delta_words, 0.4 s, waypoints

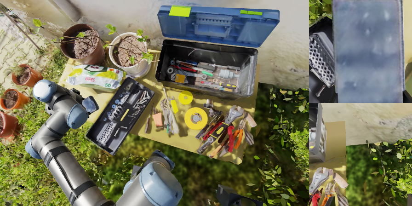R 466 694 9, 11 87 47, 97 0 -24, 88. L -438 898 172, 0 100 0, -41 0 91, 76. Camera 1118, -11 97 20, 99 11 0

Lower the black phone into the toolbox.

L right 198 up 24 near 23 cw 11 close 40
